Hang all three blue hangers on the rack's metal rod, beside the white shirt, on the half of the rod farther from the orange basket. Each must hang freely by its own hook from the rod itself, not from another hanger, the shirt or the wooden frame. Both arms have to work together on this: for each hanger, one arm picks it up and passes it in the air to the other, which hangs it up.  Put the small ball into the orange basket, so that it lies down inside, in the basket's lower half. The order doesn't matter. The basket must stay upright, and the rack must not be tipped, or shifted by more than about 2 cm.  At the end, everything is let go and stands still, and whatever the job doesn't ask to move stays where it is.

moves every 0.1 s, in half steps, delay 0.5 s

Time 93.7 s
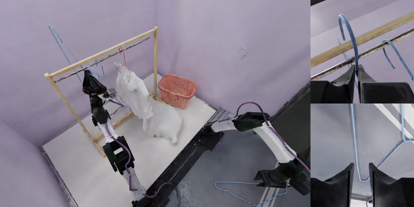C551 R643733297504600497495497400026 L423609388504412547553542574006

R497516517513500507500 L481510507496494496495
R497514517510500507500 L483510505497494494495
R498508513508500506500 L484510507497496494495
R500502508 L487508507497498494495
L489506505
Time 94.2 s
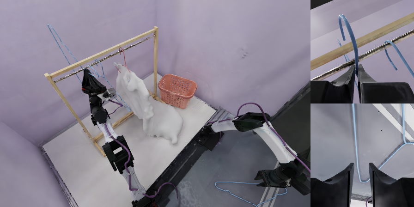C551 R644733297504600497495498400026 L423609388505411546552542575006

L491506505
L494504503
hold
hold
hold
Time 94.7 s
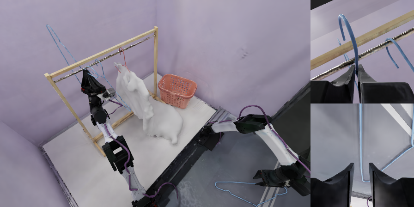C551 R643735299500600503496503400026 L422609388505412547550542576006

hold
hold
R499520499 L494506506497500497495
R497540500 L487510512493498493495
R496560501 L481516521490498490495
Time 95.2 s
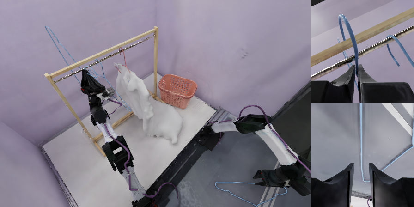C551 R643735299500600503495503400026 L421609389502412547550542576006

R494576503 L477522528486500488495
R497568500 L477524531483500488495
R499558496 L478528532483500488495
R500548494 L478528532482500487495
R499542496 L480528531483500488495
R497540497 L478520526486500488495
R496540501 L481512521490500490495
R494536503501500501489 L483508514488500481495
